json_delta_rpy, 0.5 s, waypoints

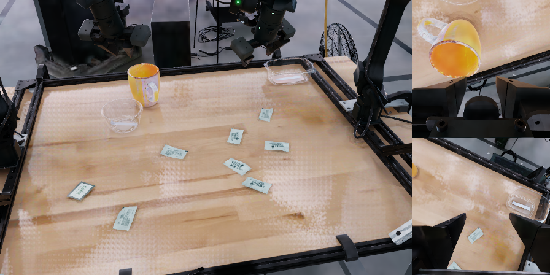R 176 -199 136, 40 5 -91, 39 -91 12, 80. L 223 163 159, 35 -19 -92, 44 90 -1, 37. Camera -758 120 616, 78 -15 -61, -18 -98 0

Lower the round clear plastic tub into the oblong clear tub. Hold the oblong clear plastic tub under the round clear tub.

{"right": {"position": {"x": 89.0, "y": -53.5, "z": -53.6}, "rotation": {"roll": -22.7, "pitch": 2.6, "yaw": -30.3}}, "left": {"position": {"x": 0.0, "y": -0.2, "z": 0.0}, "grip": 0.48}}
